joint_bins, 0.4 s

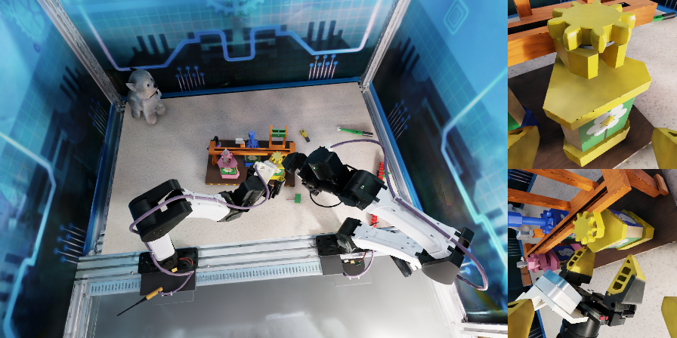R joints 46 46 48 -45 8 79, 194 -138 222, 61 43 -67, -33 -63 -70, 84. L joints -65 101 40 35 -24 -12, 253 -72 104, 72 -57 -38, -62 -79 1, 73. Camera -185 9 982, 46 -2 -89, -9 -100 -2

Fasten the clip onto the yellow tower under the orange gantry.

99 131 142 135 92 70 230 128 128 128 128 128 128 203
